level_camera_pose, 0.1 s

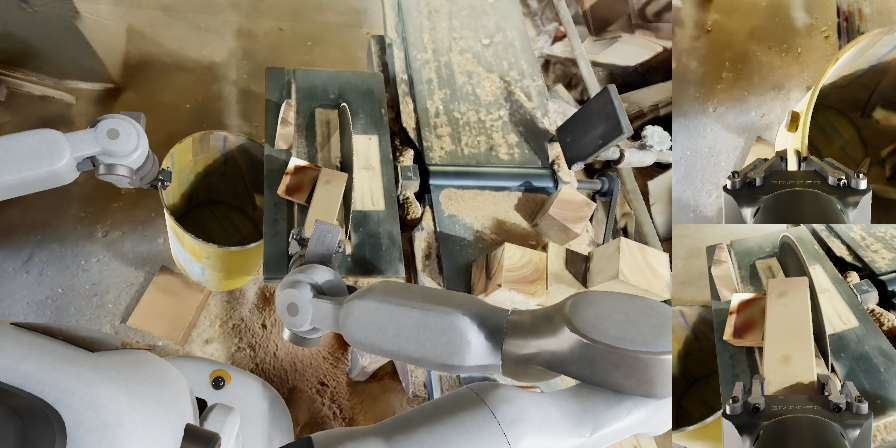R 73 807 333, 10 76 64, 97 6 -23, 54. L -281 952 486, -1 97 25, 100 0 4, 10. Camera 884, 12 91 40, 99 -13 0
R518702333510576564597506477054 L430738371499597525600500504010

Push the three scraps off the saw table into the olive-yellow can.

R516701341509575566598506479025 L430738372499597526600500505000
